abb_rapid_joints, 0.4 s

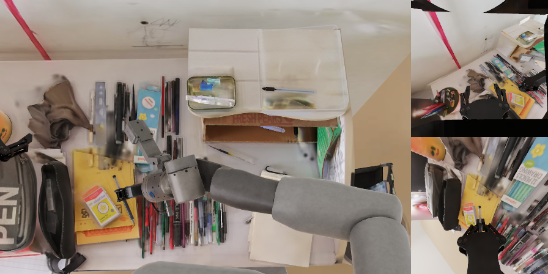R joints 54 2 -98 -75 122 27 -31, 281 218 47, -3 57 -82, 46 -72 -52, 7. L joints 30 31 -45 -111 -14 37 -60, 356 425 207, 73 -35 -58, -40 -92 4, 72. Camera 117 15 1159, 27 3 -96, 12 -99 0
T_ROB_R: MoveAbsJ [54.2,2.0,-98.1,-74.8,121.6,27.2,-31.2], vmax, fine, tool0;
T_ROB_R: g_MoveTo 6.5;
T_ROB_L: MoveAbsJ [30.1,30.7,-44.7,-111.2,-13.5,37.3,-60.4], vmax, fine, tool0;
T_ROB_L: g_MoveTo 72.4;

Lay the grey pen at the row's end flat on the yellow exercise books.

T_ROB_R: MoveAbsJ [55.3,-3.0,-97.3,-65.2,122.8,31.7,-28.2], vmax, fine, tool0;
T_ROB_R: g_MoveTo 0.0;
